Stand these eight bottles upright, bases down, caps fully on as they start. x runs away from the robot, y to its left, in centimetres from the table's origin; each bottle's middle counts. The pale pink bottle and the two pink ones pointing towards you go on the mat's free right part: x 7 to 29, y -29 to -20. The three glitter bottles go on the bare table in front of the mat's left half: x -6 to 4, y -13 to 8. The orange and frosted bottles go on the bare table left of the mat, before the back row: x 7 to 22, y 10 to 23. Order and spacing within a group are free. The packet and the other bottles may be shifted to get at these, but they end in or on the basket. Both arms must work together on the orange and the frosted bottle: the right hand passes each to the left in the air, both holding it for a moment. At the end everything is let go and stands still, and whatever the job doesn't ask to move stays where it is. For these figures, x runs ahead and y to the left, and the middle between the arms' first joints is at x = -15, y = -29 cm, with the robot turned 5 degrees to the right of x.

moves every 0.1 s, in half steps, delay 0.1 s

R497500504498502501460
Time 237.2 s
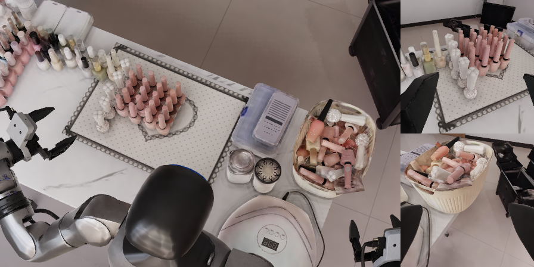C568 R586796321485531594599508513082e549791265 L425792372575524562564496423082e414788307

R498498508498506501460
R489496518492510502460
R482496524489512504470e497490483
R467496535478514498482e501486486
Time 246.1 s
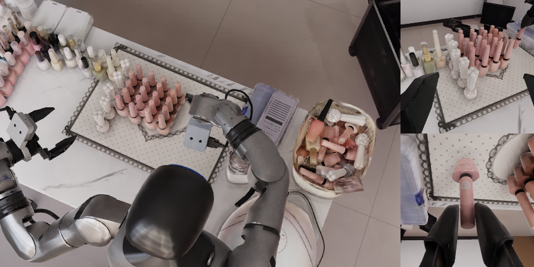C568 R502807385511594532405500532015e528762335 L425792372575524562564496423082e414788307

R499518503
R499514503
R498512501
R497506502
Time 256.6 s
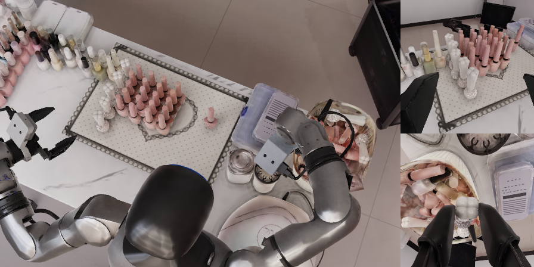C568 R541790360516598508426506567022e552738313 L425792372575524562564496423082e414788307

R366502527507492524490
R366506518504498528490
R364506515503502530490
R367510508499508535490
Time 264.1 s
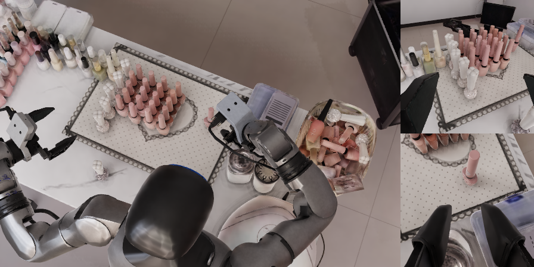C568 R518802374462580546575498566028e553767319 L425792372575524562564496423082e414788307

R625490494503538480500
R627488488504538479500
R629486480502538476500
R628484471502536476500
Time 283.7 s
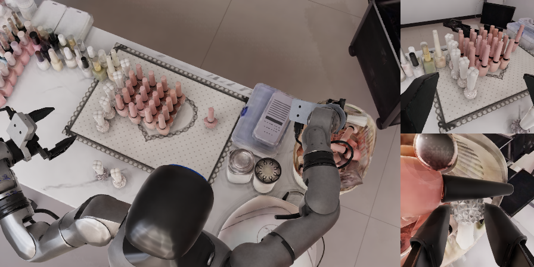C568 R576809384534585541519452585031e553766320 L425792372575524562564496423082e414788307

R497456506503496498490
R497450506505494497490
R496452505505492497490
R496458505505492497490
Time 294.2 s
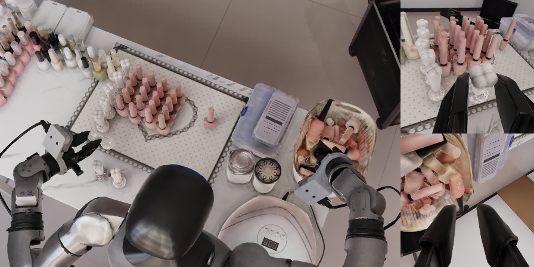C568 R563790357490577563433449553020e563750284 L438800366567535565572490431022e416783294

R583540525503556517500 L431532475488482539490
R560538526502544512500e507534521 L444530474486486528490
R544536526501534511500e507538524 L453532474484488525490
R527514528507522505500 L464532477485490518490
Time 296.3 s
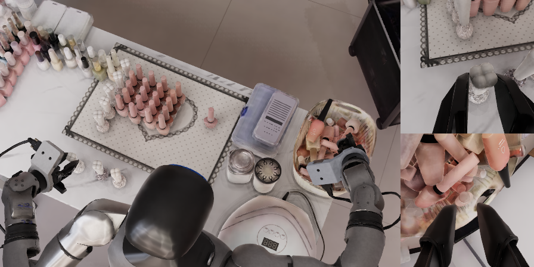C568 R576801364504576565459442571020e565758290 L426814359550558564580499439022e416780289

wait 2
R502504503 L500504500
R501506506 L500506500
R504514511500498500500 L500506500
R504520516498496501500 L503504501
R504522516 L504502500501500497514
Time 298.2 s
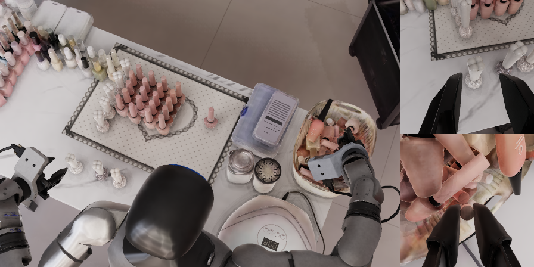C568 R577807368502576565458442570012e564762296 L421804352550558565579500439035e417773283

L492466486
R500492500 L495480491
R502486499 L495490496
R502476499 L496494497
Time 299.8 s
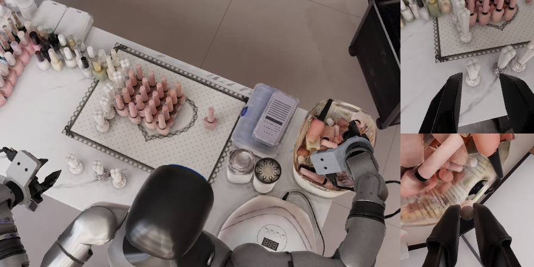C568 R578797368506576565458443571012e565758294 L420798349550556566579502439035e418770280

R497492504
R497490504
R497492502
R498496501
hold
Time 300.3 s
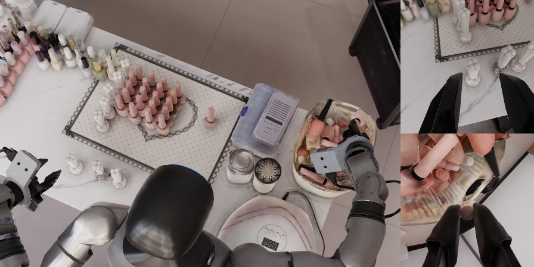C568 R577796369505575566459442570012e565758294 L420798349550556566579502439035e418770280

hold
hold
R491496505502502503490
R484490512503502505490
R463478521506506515490
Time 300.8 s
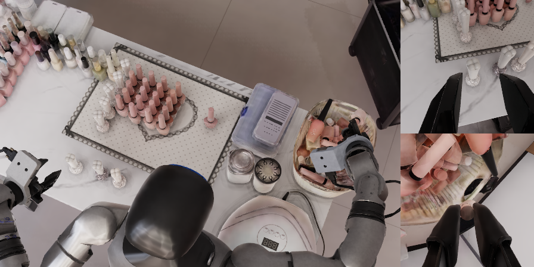C568 R576795369505574567460440570012e565758294 L420798349550556566579502439035e418770280

R446470530510508522490
R419458539512510534490
R404452542510512542490
R394456537504514553490
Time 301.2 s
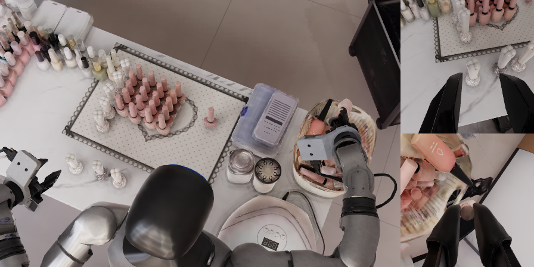C568 R567790374498571570473432568012e564758296 L420798349550556566579502439035e418770280

R392460529498516558490
R390472516487516562490
R388480508479514565490
R392492496469514563490e485520547
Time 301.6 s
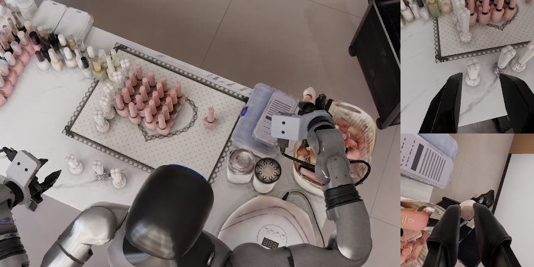C568 R546783380478569569508431572012e563760303 L420798349550556566579502439035e418770280

R395500488462512563490e482522549
R393506482457510559490
R403510479453514554490
R397520476450512549490
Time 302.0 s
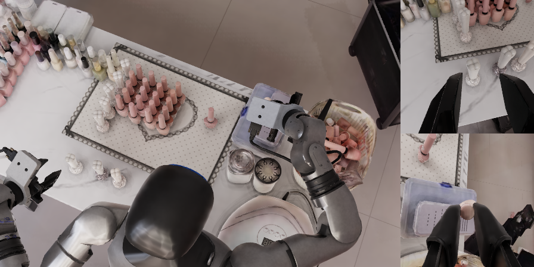C568 R530784378458571556533454583012e560763310 L420798349550556566579502439035e418770280

R400528474445514545490
R404542476444516531490
R409550480446518522490
R427558488459518505490
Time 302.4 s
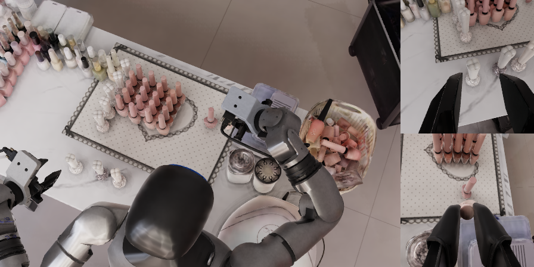C568 R509790374443574534548496588012e551766321 L420798349550556566579502439035e418770280

R444562499473518492490
R465554508487516485490
R476552511494512481490
R490546510497510483490
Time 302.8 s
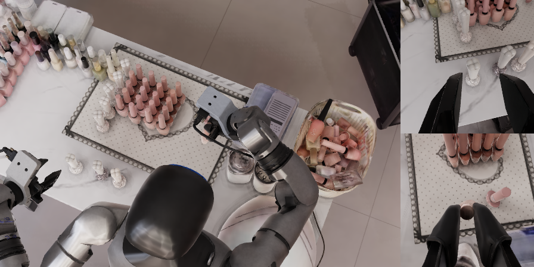C568 R500800374448581529556506583012e543769328 L420798349550556566579502439035e418770280

R497542511500510484490
R499538507500506488490
R499534503501504490490
R502528503502502495490
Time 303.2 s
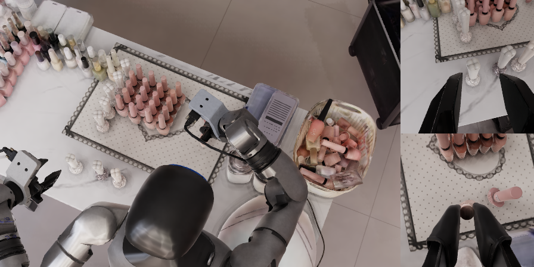C568 R500806375455584530560504580012e539772329 L420798349550556566579502439035e418770280

R499522503
R497516504
R497516502504496495490
R498514501502498495490
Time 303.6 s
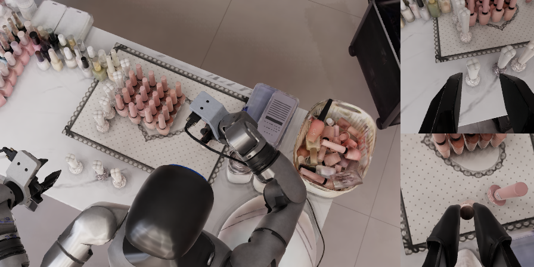C568 R500808375455584531561503579012e539774329 L420798349550556566579502439035e418770280

R499514498
R499514498
R500514496
R500514496
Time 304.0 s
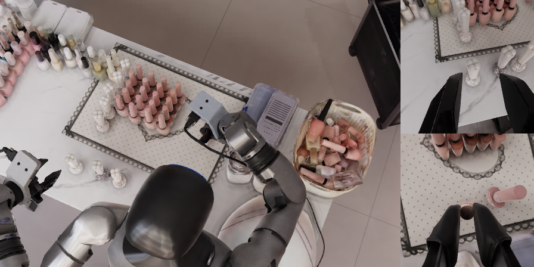C568 R499808376455584531561503580012e539774329 L420798349550556566579502439035e418770280

R500514496
R500512496
R503512496
R502514495
R502512495
R503512496
R503512496
R502512495
R501506497499500498490
R499500498500500500490
R499500498500500500514
R499502498500500500514
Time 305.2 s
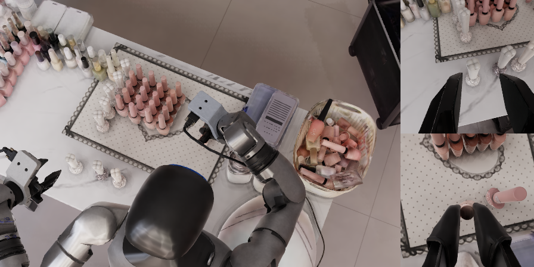C568 R499808376455584532561502579013e538774329 L420798349550556566579502439035e418770280

R499502498500498500511
R496498500
R496498500
R497498502
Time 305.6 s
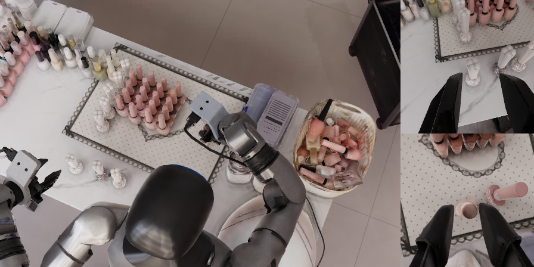C568 R500809375456584531561503579024e539774329 L420798349550556566579502439035e418770280

R497498502
R502490499
R505480497
R511462491501498502500
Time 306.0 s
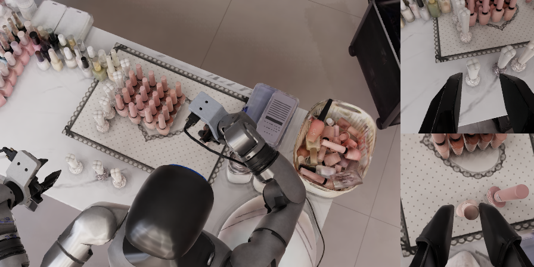C568 R500808375455584531560502580024e539774328 L420798349550556566579502439035e418770280

R515450487500496504500
R526438485499498519495
R534432488497504531495
R556446498495520540500
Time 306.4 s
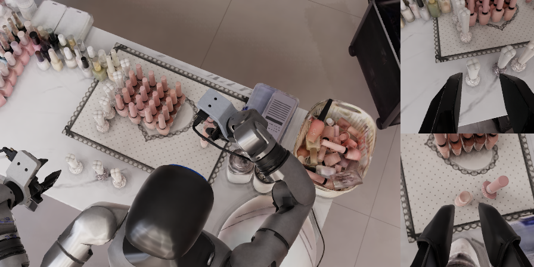C568 R506798374450580533561506579021e545770326 L420798349550556566579502439035e418770280

R577468502489534541500e550496458
R593484507486546540500e546502456
R597488509488550539500
R595492510491552537500
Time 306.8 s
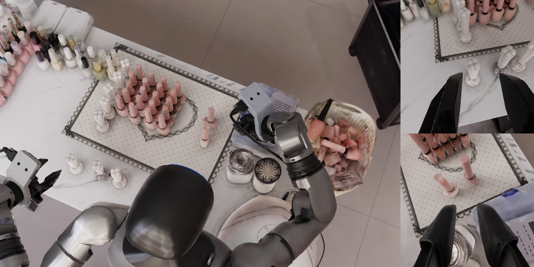C568 R522796374443571541575526560020e553770319 L420798349550556566579502439035e418770280

R602494509494554533500
R603496508496554530500
R607496506497556527500
R606498505498558524500
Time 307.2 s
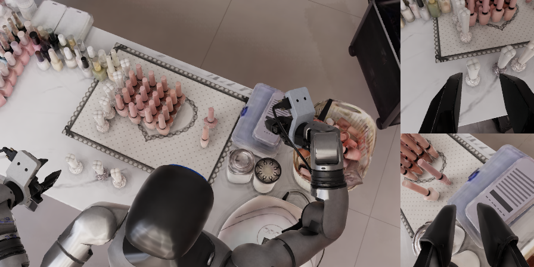C568 R540797375448564557586541532020e557772313 L420798349550556566579502439035e418770280

R608500504498558524500
R606504500497560523500
R610506500497562523500
R594510500495558519500e506498490
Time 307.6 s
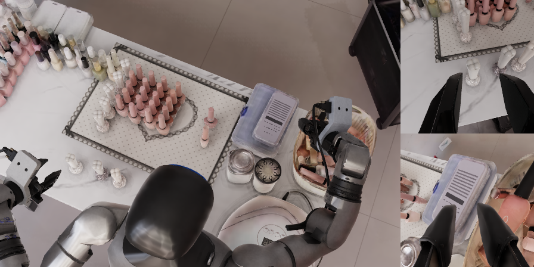C568 R560798376466560572586551499020e558774310 L420798349550556566579502439035e418770280

R578514504494552517500
R548516512494542515500
R526516522495534512500
R504510523498520508500
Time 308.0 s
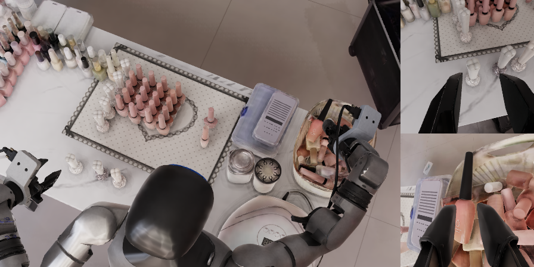C568 R569803376482563576578556472020e558774311 L420798349550556566579502439035e418770280

R503504517499512503500
R499498510
R497492506
R497490506
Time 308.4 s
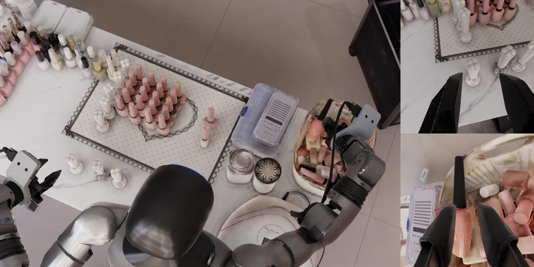C568 R570805378485564576576556467020e556775312 L420798349550556566579502439035e418770280

R496490505
R496490505
R495492503
R495492503
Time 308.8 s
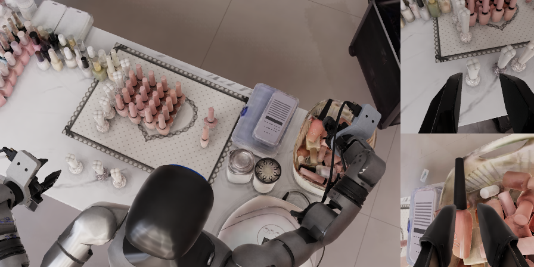C568 R570804378485563576575557467020e556775312 L420798349550556566579502439035e418770280

R498494501
hold
hold
hold
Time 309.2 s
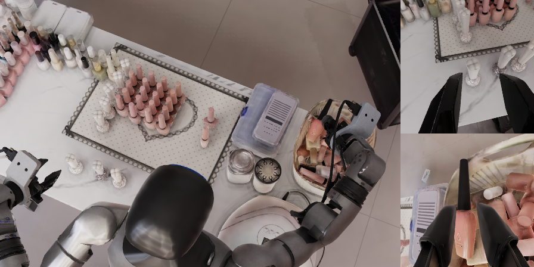C568 R570803379485563576576557468020e556775313 L420798349550556566579502439035e418770280

R500502504
R499504507
R500510516
R500518521497498499500
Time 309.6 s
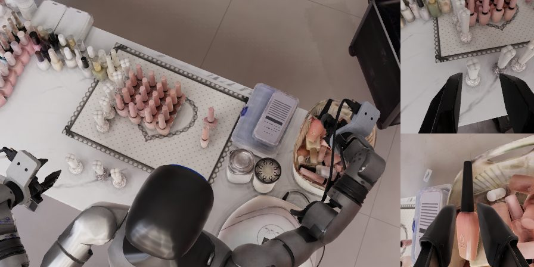C568 R569803380484562577575558469020e556773314 L420798349550556566579502439035e418770280

R500520521
R503528514495500498500
R500528512
R500524512
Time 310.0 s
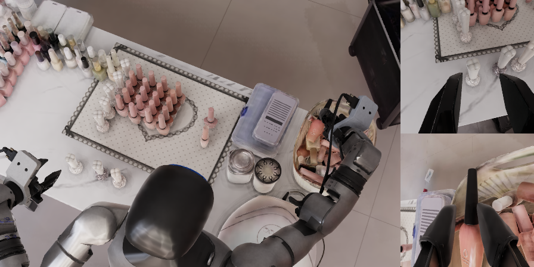C568 R569805384483561577575559470020e554770317 L420798349550556566579502439035e418770280

R498522508
R498520505
R501514502
R501508502
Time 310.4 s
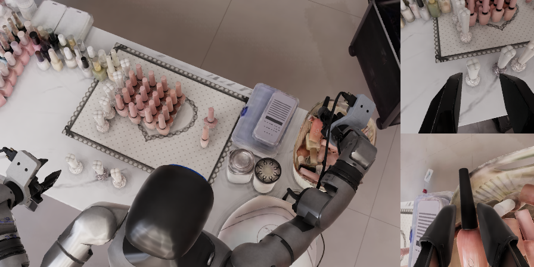C568 R568807385482562577575559470020e553769319 L420798349550556566579502439035e418770280

R500506500496500497480
R500508500496500497480
R500506500499498498484
R500506500499498498485
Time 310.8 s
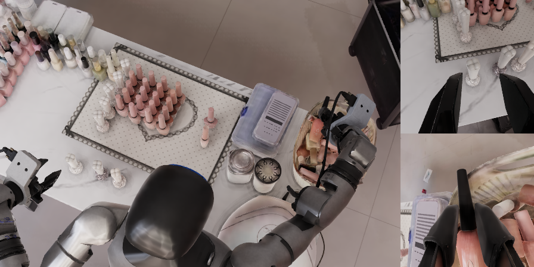C568 R568807385483562577575559470016e553769319 L420798349550556566579502439035e418770280

R499506498497500499485
R499506498
R499504498
R498506497
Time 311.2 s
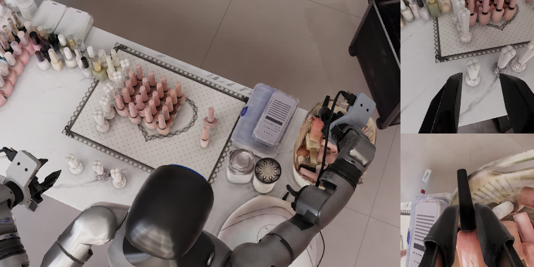C568 R569807386484562576576557469016e553768320 L420798349550556566579502439035e418770280

R498506497
R498498497
R499492498
R499482498500500500490
R502472499503500498490e507502492
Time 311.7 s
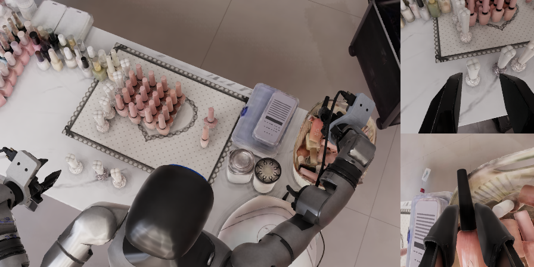C568 R568807385483564575576557468016e553768319 L420798349550556566579502439035e418770280

R502454503510498497490
R501440506512498498490
R501442506512498498490
R499448507512496498490
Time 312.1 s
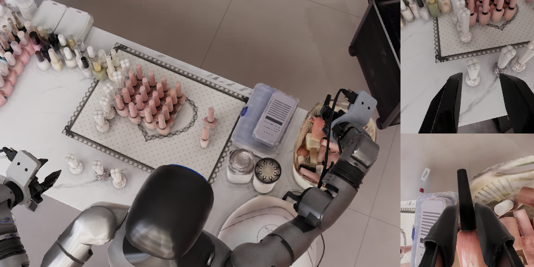C568 R568801384484563576577556470016e554768318 L420798349550556566579502439035e418770280

R499460507511498499490
R501472506509498500490
R499478507507500501490
R501482506507500501490
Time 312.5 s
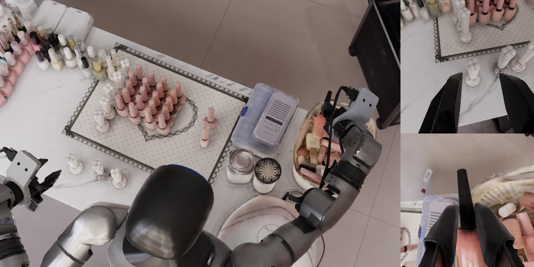C568 R568799385483562577578556472016e554768318 L420798349550556566579502439035e418770280

R503484505
R501482506507500501490
R500486504
R502490503
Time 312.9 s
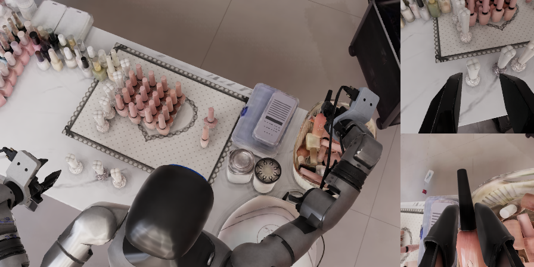C568 R568798385483561578578556473016e555768318 L420798349550556566579502439035e418770280

R502494503
hold
hold
hold
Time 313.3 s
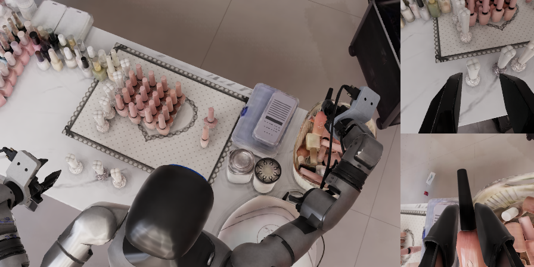C568 R568797385483559579578557474016e555768318 L420798349550556566579502439035e418770280

hold
R492498502501496497490 L507500505503502496490
R484496504503492498490 L515498510504502491490
R462490510509478495490 L536494523511508478494
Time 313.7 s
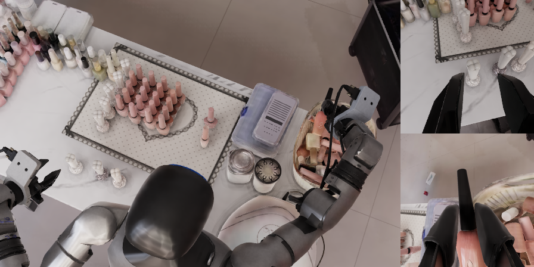C568 R568796386483558579579556476016e554768318 L420798350551555567579501439027e418772281

R442492515510468494490 L553490532515512469500
R419492518518456487490 L574484546517516456500
R405490519521450481490 L584482551519518448500
R392486517527444475490 L596478556516522443500
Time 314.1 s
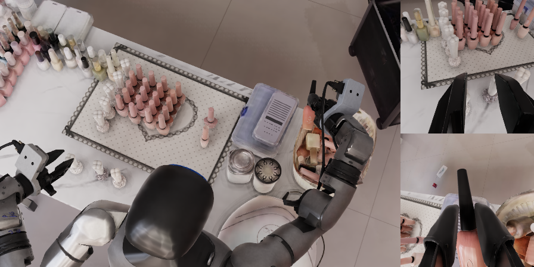C568 R556793389467552579585553501016e554770318 L431795357567533567573491432026e417779287

R392482515529444474490 L598476555513524442500
R391486511533444472490 L601476553508526445500
R392484508534446471490 L602476550505526447500
R391484502538448469490 L606474550499528453500
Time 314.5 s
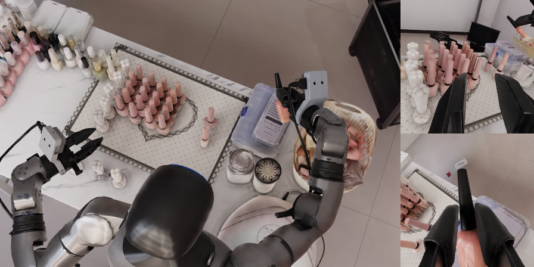C568 R537790392448543574585536539016e552774318 L448790367581502558557475422026e418789298

R392482499540448468490 L609472551496528456500
R393480494544450468490 L613472549493530463500
R394480491544452468490 L616474547489530467500
R397478489546456472490 L614476544487528477500
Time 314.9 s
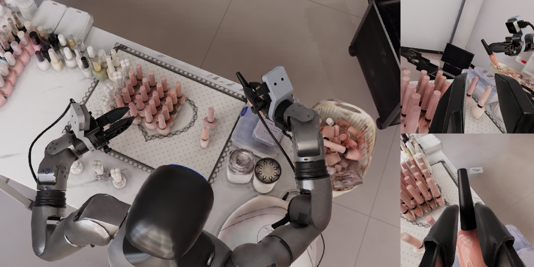C568 R518786392434537565572508569016e550776319 L466784377587483546537462415026e422796313

R404480488546458472490 L610478541487524485500
R417480487543466478490 L597484533489520492500
R431484488538472481490 L583486525489516497500
R452484493528482489490 L561490514494512501500
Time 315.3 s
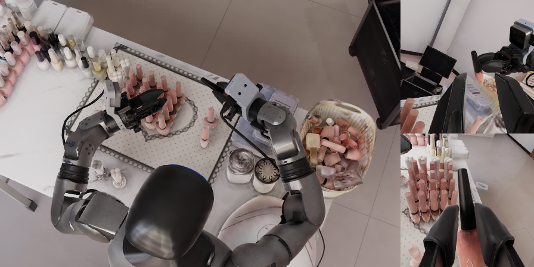C568 R503783389424533556553480583016e548778321 L482781384590479538525454415026e428799326

R470490496520488491490 L546490508497510502500
R486490499512496498490 L529492502500508500500
R495492503506500499490e492510502 L520490498502506499500
R497492504 L514490497504504500500
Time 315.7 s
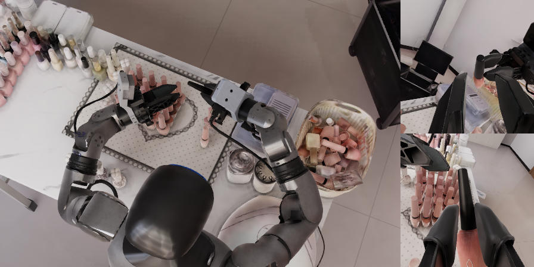C568 R499782388422532554547471584016e547778321 L486781386591481537524452416026e431799330

R503496505 L513488495504504500500
R509498504 L513486495504504500500
R506498503 L513486495504506500500
R504498503 L509490495503504498500
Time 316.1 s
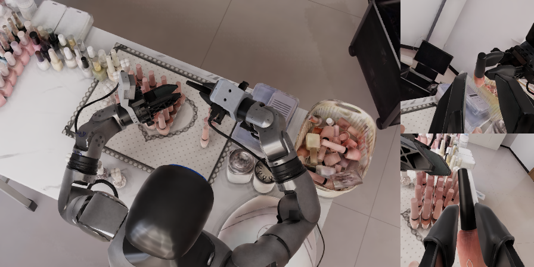C568 R498781388422531555547471583016e546779321 L487780386591481536523452415026e431799330

R502498503 L505494497
L502496499
L502496499
hold
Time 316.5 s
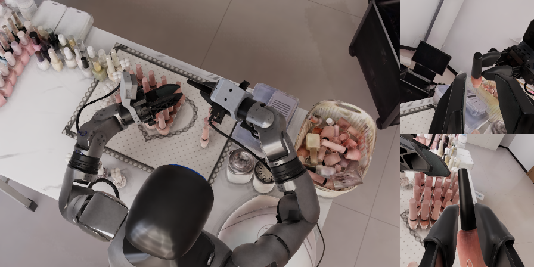C568 R499781389423531555548471583016e546779321 L488780385592480535522453415026e431799331

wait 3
L506498503
L510498506500502500500
L520498512497504499500
L526502518495504498500
L527504515494502501500
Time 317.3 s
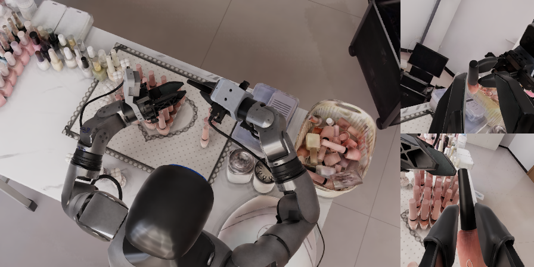C568 R499781389423531555548471583016e546779321 L491777387592478532519453414026e433798334

L524508514
L519506510
L517504509
L510506506
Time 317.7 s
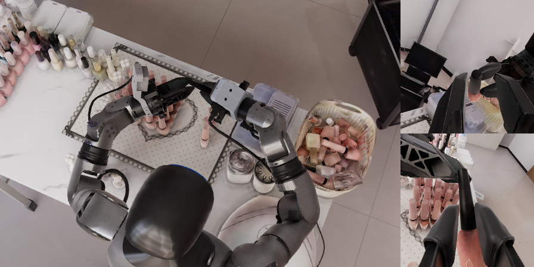C568 R499781389423531555548471583016e546779321 L495777388592478532518452414026e435798336

L505508504
L502508503498498501474
L502506503498498501474
L502502499500502500487
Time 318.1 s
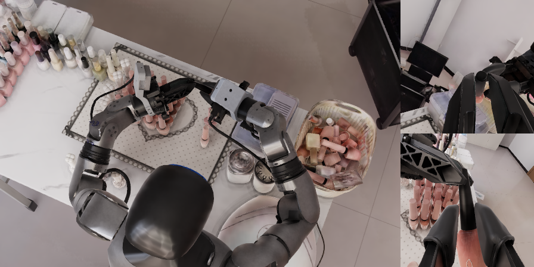C568 R499781389423531555547471583016e546779321 L495778389592480534520451415010e436798336

L503502496500502500491
L503502496500502500491
L503500498500502500491
hold
